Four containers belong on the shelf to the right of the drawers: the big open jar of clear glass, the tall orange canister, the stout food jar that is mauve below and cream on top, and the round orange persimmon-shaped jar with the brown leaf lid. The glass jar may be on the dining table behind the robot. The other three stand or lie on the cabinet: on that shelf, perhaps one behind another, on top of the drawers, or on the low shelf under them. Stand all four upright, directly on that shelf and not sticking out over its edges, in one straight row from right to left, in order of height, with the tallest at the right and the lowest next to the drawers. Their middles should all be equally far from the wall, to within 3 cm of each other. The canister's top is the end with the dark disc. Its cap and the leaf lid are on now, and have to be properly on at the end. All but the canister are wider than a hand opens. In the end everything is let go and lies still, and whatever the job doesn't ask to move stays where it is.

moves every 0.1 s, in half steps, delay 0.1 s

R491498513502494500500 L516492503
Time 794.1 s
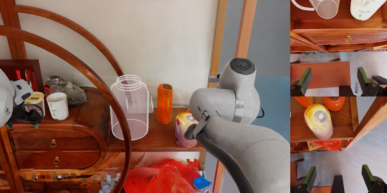C528 R566648472500586550600500500086e553608321 L389651468498588548600502500085e407609319

R482498527502488500500 L534482505502498500500
R468498547504480502500 L563466509506494501500
R463496559506476503500 L579456511506492503500
R455494576508474503500 L601446513506492503500
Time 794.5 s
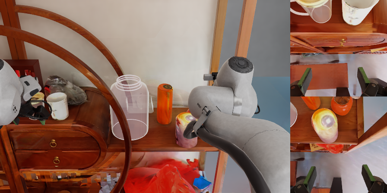C528 R561647478494585552599500511086e558604326 L398647470496586550600502503085e407609319

R451494586508474503500 L613440514506492503500
R448494596508474503500 L619438518506492503489
R449494598510476503500 L617440520504492504489
R451496598510478505500 L615440522502494504485
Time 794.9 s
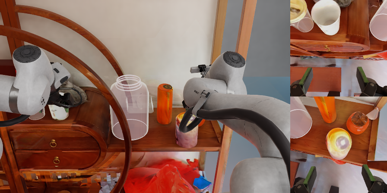C528 R551646496483582555596500529086e566593342 L421634473492583554600505508078e410607322

R453496598510480505500 L616438524502494504494
R455496601508482505500 L614438526502494502488
R455494601510484505500 L616440530500494502493
R457496599510486505500 L613444540500496502488
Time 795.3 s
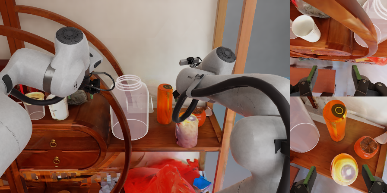C528 R541646516473577558591500542086e569585362 L446622478488582556599507512063e417599331

R460498597509488507500 L612446550500496504494
R465498583508490505500 L595458562500496502489
R472498574506492504500 L580466569498494500494
R479498556506496504500 L555484587500496498491
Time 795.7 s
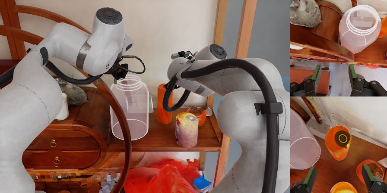C528 R533645534466573560587500549086e566582381 L467613488486582556599508514051e424591348

R484498549506496503500 L542494596500496498500
R490500525 L519516612503496494500
R495500508 L505526625503496492500
L490538618503498492500
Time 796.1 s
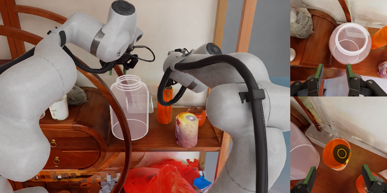C528 R530645542464571561586500551086e562582389 L474613509487582556598504517045e425585369

L485538601501498494500
L484534569
L488532549502500498500
L494516524
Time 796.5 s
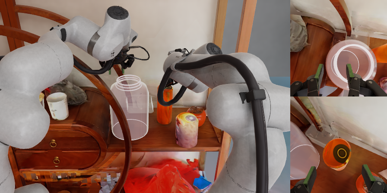C528 R530645542464571561586500551086e563582389 L471621527489583555598501518045e421583385

L497504508
L502496498
hold
hold
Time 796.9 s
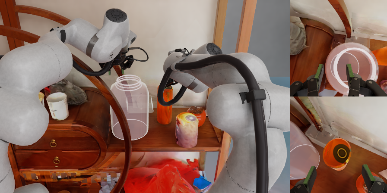C528 R530645542464571561586500551086e562582389 L470623530490582556598500518045e420583387

hold
R491516507500504500500 L500520502
R483532515500506500500 L500542504
R475548532500506500500 L501560506
R474552542 L503562506
R482540543 L502550504500500500487
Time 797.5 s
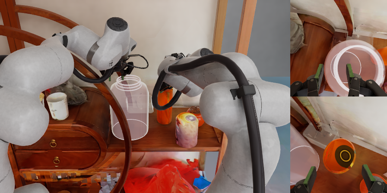C528 R527652545466571562588500548086e558582394 L470632530489582556598500518045e420583388

R485532537 L502540504500500500487
R487522529 L502518504502500498460
R490522523 L502506504502500498467
R495512514500502500464 L500498502500500500468
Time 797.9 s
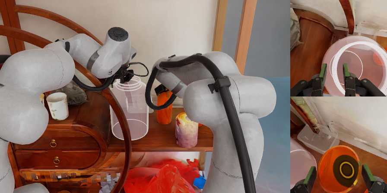C528 R524659552466571562588500548086e551583401 L470638530490582556598500518027e419583388

R497502506500502500464 L500498500500500500477
R500496502500500500467 L502502498500500498485
R500498500500500500474 L502504500500500498486
R500498502500500502474 L504496500500500496486
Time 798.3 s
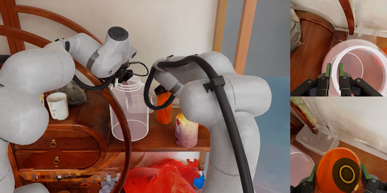C528 R523660553466571562588500548076e549584403 L470638530489582557598500518014e420583388

R500498502500500502474 L504488500
R499486508 L506472501501502494490
R499476514 L502458500501502494489
R497480532 L502442502503500494492
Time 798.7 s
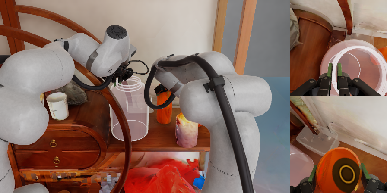C528 R523659553466571562588501548076e549584403 L470637530491582556598498518008e420583388

R496492546 L504432502504500494492
R493502562 L508442501504502494492
R490498565 L504454500503502494492
R491496557 L500468502
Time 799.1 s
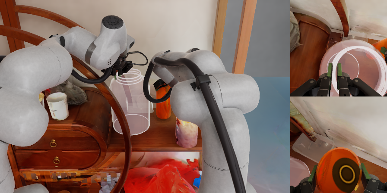C528 R522657563466571562588500548076e543586410 L471628530496582557598493518008e420583387

R494496548 L500476502
R495504534 L502482502
R496510526 L502482502
R499516516 L502480502
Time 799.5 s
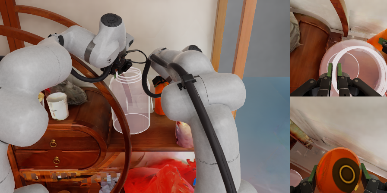C528 R521657571466571562588501548076e539590417 L471627530496582556598492518008e420583386

R497514510 L502480502
R500506504 L500486502
L500494500
hold
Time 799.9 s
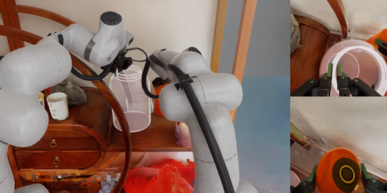C528 R521660572466571561588501548076e537591419 L471625530496582558598492518008e420583386

hold
hold
hold
hold
hold
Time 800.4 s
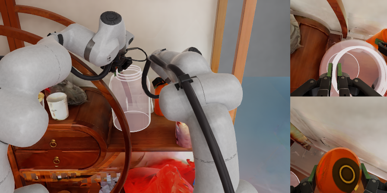C528 R521660572466571562588501548076e537591419 L471625530496582558598492518008e420583386

R498500500500500500514 L500490500
R500500500500500500510 L502480500
R500500500500500500510 L502474500
L502476500500502502492
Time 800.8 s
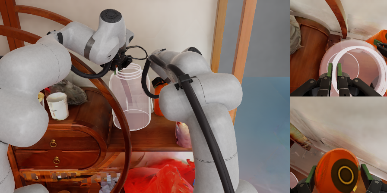C528 R521660573466571562588501548083e538591419 L471622530496581558598492518008e420583386

R505494486 L502480502
R512480477 L502478502
R519462462 L502476504
R522456456 L502476502
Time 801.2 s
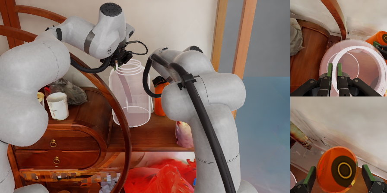C528 R522656570465570562588501548086e540590417 L471617530496581558598493517008e419583387

R525470460497496494500 L504478502498502502492
R531482467493490489500 L504476504
R549498470486480481500 L511474507500504502492
R563500469482470476500 L519470510
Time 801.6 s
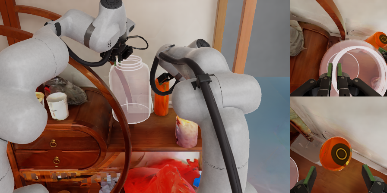C528 R528651563466574558585497553086e546586410 L472612530496582557599494516008e418583389

R577504470476462472500 L547474508500510500492
R581510473477458468500 L567478510500516500492
R580516477475456466488 L577484494500518500492
R578516477477454468488 L568486476500516502492
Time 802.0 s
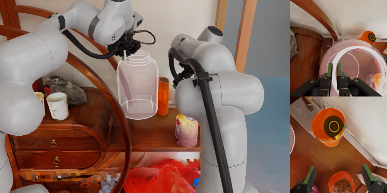C528 R544652556470588536564491576085e547588414 L483607531501582558600494506008e416583395

R580516475476452470482 L559482439500514502492
R584518477476452470492 L557478417502512502492
R582524477478452470485 L541480391502510500492
R582526477480452472493 L530484382500510500492
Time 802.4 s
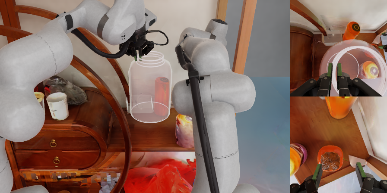C528 R561656551483598512531494595065e547593425 L496603517506582558600495496008e419583389

R576534478486458477486 L508492378500510498492
R572538480492460481492 L496502379500510500492
R551542488497468486492 L472516385500512500492
R539542493499478490500 L459522392500512500492
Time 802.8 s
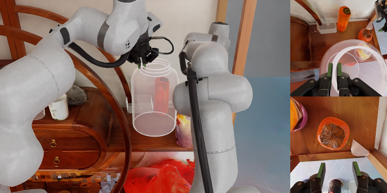C528 R575662548495600501501500600053e548597430 L499601494510581557599495489008e424585365

R518524498499488494500 L433528414500510498492
R508508499 L420528427500510498492
L400528447500508498492
L387526456500506500492
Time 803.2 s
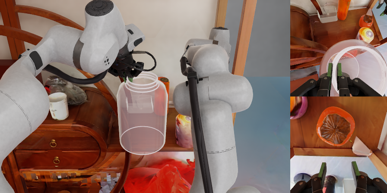C528 R579668547499600500491500600050e548597431 L484605472515582556598495480008e415593340

L378528472
L375530479
L387532486
L395534489
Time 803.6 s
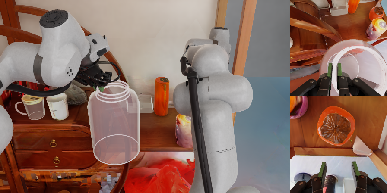C528 R580668547500600499491501600050e548597431 L459610466516581556597495478008e407602326

L416532491
L432526492
L450520494
L458518496
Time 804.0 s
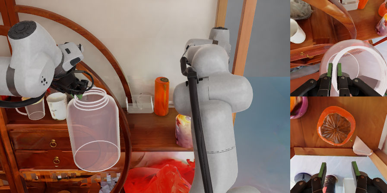C528 R580668547500600499491501600050e548597431 L443616464517581556597495478008e402608320

L478512498
L494506501
L504500502
hold
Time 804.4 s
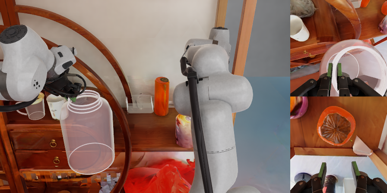C528 R580668547500600499491501600050e548597431 L439618463517581556597495478008e401610318

hold
hold
hold
hold
hold
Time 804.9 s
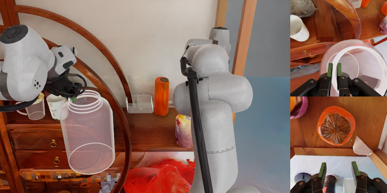C528 R580668547500600499491501600050e548597431 L439618463516581556597495478008e401609319

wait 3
R500518498
R500536498
R500560498
R500568498502498500500
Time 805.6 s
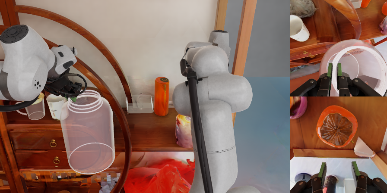C528 R580673546500600499491501600050e548597431 L439618464516581556598495478008e401609319

R500562498
R500550500
R492536501
R488532501
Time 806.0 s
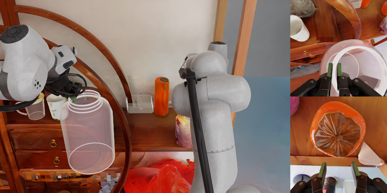C528 R580684546500600499491501600050e547598432 L439618464516581556598495478008e401609319

R478518500
R474508500
R464500497
R464500495
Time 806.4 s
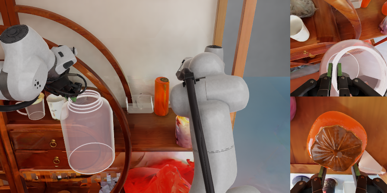C528 R575688546500600499490501600050e546598432 L439618464516581556598495478008e401609319

R452500496502498500500
R442500495
R432500494500494500500
R428500494500492500500
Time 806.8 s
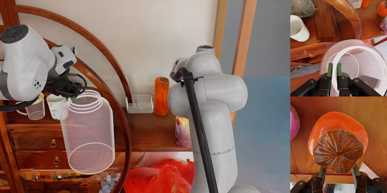C528 R565688545500600500489500599050e544596429 L439618464516581556598495478008e401609319

R426500496500488500500
R426500496500484500500
R428500494500482500500
R428502492500482502500
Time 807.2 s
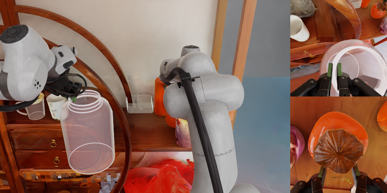C528 R551688545501600499480501598050e541596428 L439618464516581556598495478008e401609319

R429500486500490504500
R429500480500496504500
R430500476499502508500
R428500474499508510500
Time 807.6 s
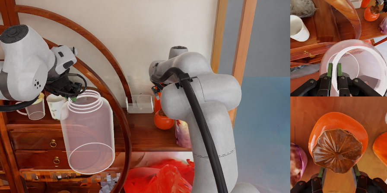C528 R535688542499600498473501596050e539595425 L439618464516581556598495478008e401609319

R430500476499510512500
R430500478499510512500
R425500480499508514500
R425502480499508512500
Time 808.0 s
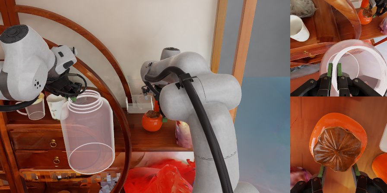C528 R520688537491600497479501598050e538593422 L439618464516581556598495478008e401609319

R425500482497506512500
R425500484499506512500
R427500486499504514500
R427500486499504512500
